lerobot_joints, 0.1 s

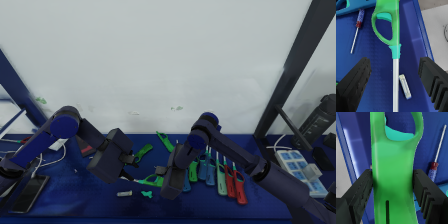R joints -5 90 34 -79 47 91 -18, 557 10 111, 7 28 -96, 97 -23 0, 34. L joints 0 80 -41 -84 -72 93 45, 573 129 158, -11 -49 -87, -98 22 0, 41. Base. Camera 295 0 693, 74 1 -67, 0 -100 -1
{"right_j1.pos": -5.4, "right_j2.pos": 89.6, "right_j3.pos": 34.2, "right_j4.pos": -79.5, "right_j5.pos": 47.3, "right_j6.pos": 91.4, "right_j7.pos": -17.7, "right_grip.pos": 42, "left_j1.pos": -0.2, "left_j2.pos": 80.1, "left_j3.pos": -40.5, "left_j4.pos": -83.7, "left_j5.pos": -71.6, "left_j6.pos": 93.2, "left_j7.pos": 45.0, "left_grip.pos": 50, "forward.pos": 0.0, "left.pos": 0.0, "turn_left.pos": 0.0}

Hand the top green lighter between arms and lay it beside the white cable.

{"right_j1.pos": -4.3, "right_j2.pos": 90.2, "right_j3.pos": 34.6, "right_j4.pos": -79.4, "right_j5.pos": 47.6, "right_j6.pos": 92.6, "right_j7.pos": -17.2, "right_grip.pos": 0, "left_j1.pos": -0.2, "left_j2.pos": 80.1, "left_j3.pos": -40.5, "left_j4.pos": -83.7, "left_j5.pos": -71.6, "left_j6.pos": 93.2, "left_j7.pos": 45.0, "left_grip.pos": 51, "forward.pos": 0.0, "left.pos": 0.0, "turn_left.pos": 0.0}
